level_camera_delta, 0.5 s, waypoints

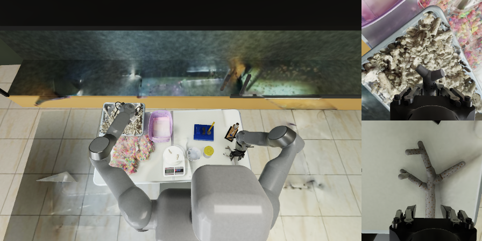R 391 1391 313, 0 97 -25, 100 1 4, 54. L -437 1271 591, -29 94 20, -53 1 -85, 26. Camera 1448, -1 91 42, 100 1 0

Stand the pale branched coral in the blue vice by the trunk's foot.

R507501497499500499501 L499502498499500501474
